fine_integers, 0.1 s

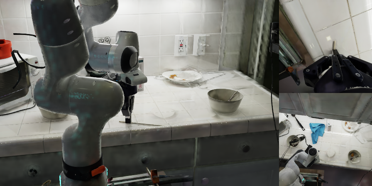R 270 -197 13, 1 -1 -100, 91 -42 1, 4. Camera -853 45 572, 90 -23 -36, -25 -97 -1
27005,-19726,1280,26413,16852,16,364

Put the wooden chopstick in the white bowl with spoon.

26894,-19273,4023,26462,16912,-47,0
